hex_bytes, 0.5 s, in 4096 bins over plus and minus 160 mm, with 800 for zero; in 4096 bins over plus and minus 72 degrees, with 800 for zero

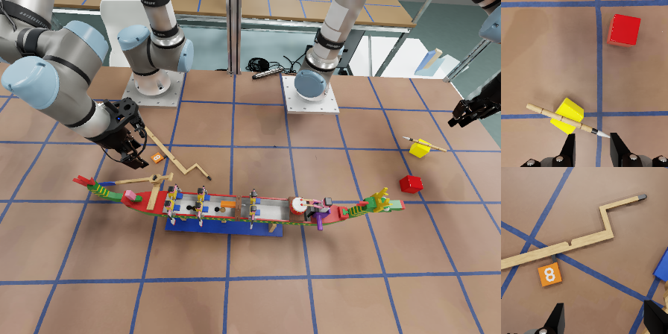R -297 556 347, 19 97 12, 51 1 -86, 72. L 721 486 474, 0 100 0, -100 0 -3, 33. Camera 706, 6 86 50, 100 -6 0

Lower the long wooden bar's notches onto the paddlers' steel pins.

85463B9EA82A81D74E31D8008008008008008009F5
